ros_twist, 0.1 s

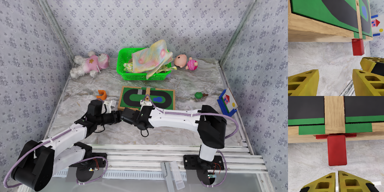R 200 2 94, 53 -4 -85, -9 -100 -1, 0. L 211 113 91, 36 -80 -47, -14 -55 82, 40. Camera -171 -8 869, 56 2 -83, 3 -100 -1

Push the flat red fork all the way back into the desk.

right_twist: {linear: {x: 0.016, y: -0.001, z: 0.000}, angular: {x: 0.00, y: 0.00, z: 0.00}}
right_gripper: {position: 0.000}
left_twist: {linear: {x: 0.000, y: 0.000, z: 0.000}, angular: {x: 0.00, y: 0.00, z: 0.00}}
left_gripper: {position: 0.040}
